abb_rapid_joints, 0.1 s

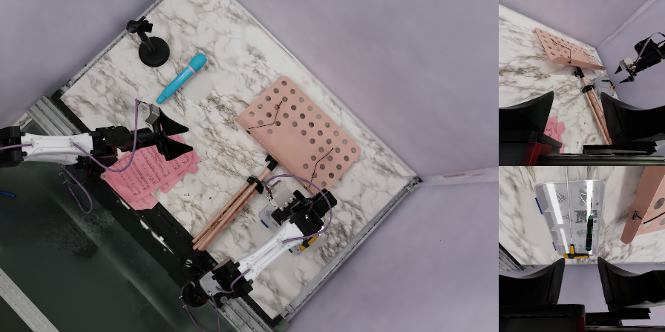R joints -7 115 110 -86 -6 -96, 376 -366 143, -2 12 -99, 100 -2 -2, 60. L joints -38 67 29 32 -7 -41, 307 65 201, 85 -51 -10, -34 -69 64, 87. Camera 326 -212 1408, 5 6 -100, 71 -71 -1
T_ROB_R: MoveAbsJ [-6.9,115.0,110.1,-86.3,-6.2,-95.9], vmax, fine, tool0;
T_ROB_R: g_MoveTo 59.9;
T_ROB_L: MoveAbsJ [-38.3,67.3,29.4,32.4,-6.9,-40.7], vmax, fine, tool0;
T_ROB_L: g_MoveTo 86.7;

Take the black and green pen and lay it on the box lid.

T_ROB_R: MoveAbsJ [-7.2,114.7,110.7,-87.4,-7.4,-95.7], vmax, fine, tool0;
T_ROB_L: g_MoveTo 87.4;
